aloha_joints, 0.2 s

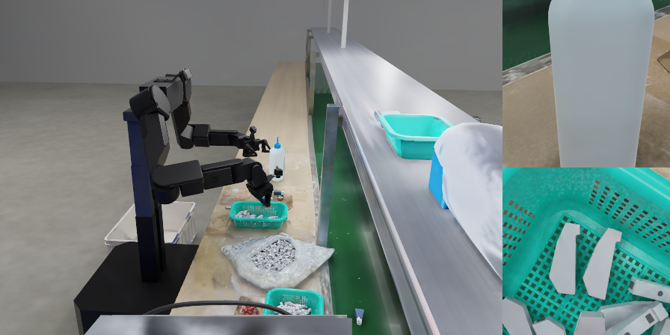R joints -30 47 32 -91 -55 12 73, 461 -300 84, 31 21 -93, 56 -83 0, 14. L joints -4 -34 3 93 35 -43 -9, 407 251 106, 72 -67 -14, -68 -73 1, 96. Camera 554 -1829 788, -9 93 -34, 100 10 0
[-0.066, -0.593, 0.044, 1.623, 0.608, -0.750, -0.152, 0.96, -0.516, 0.821, 0.565, -1.595, -0.954, 0.202, 1.279, 0.14]

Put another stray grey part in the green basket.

[-0.066, -0.593, 0.044, 1.623, 0.608, -0.750, -0.152, 0.96, -0.519, 0.736, 0.604, -1.567, -0.887, 0.167, 1.243, 0.00]
